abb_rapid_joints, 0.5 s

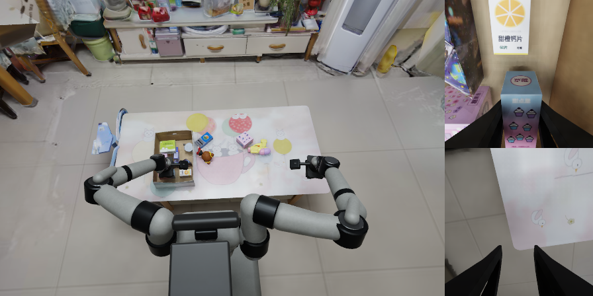R joints -58 108 -70 -114 4 4 -60, 269 -460 198, 1 0 -100, 99 -17 1, 35. L joints -71 55 -95 -105 16 39 -41, 360 216 68, 0 0 -100, -100 -4 0, 34. Camera -135 -43 1296, 46 -2 -89, -5 -100 -1
T_ROB_R: MoveAbsJ [-58.1,108.2,-69.9,-114.2,4.0,3.5,-59.6], vmax, fine, tool0;
T_ROB_R: g_MoveTo 35.0;
T_ROB_L: MoveAbsJ [-71.3,54.6,-94.6,-105.3,15.8,38.7,-40.6], vmax, fine, tool0;
T_ROB_L: g_MoveTo 33.6;

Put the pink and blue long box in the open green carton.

T_ROB_R: g_MoveTo 35.2;
T_ROB_L: MoveAbsJ [-68.8,52.8,-94.4,-103.2,14.7,38.0,-38.9], vmax, fine, tool0;
T_ROB_L: g_MoveTo 31.8;
